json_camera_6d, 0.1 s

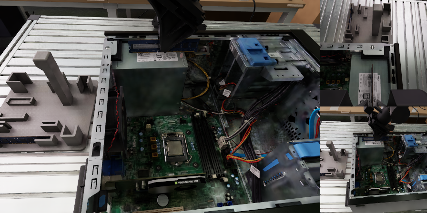R 11 -118 354, -63 50 60, -10 -81 57, 15. Camera 388, 5 -61 -79
{"arm": {"position": [0.011, -0.118, 0.354], "rotation": [-0.774, -0.296, -0.560, -0.104, -0.813, 0.573], "gripper": 0.015}}

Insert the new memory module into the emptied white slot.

{"arm": {"position": [0.011, -0.122, 0.350], "rotation": [-0.773, -0.304, -0.556, -0.104, -0.805, 0.585], "gripper": 0.015}}
